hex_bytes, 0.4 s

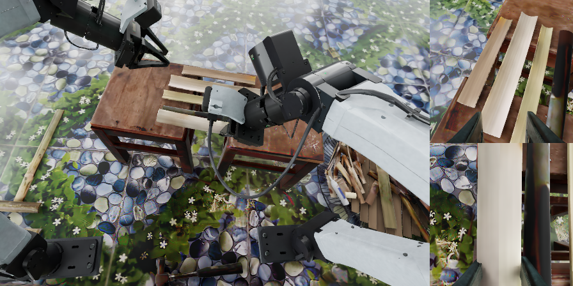R 48 423 220, -52 84 16, 12 -11 99, 28. L -94 360 359, 79 60 10, 19 -8 -98, 34. Camera 714, 5 92 39, 100 -6 0

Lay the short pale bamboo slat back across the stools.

7857F88DF88475B84DD4A7D37EC89187376DA73A95
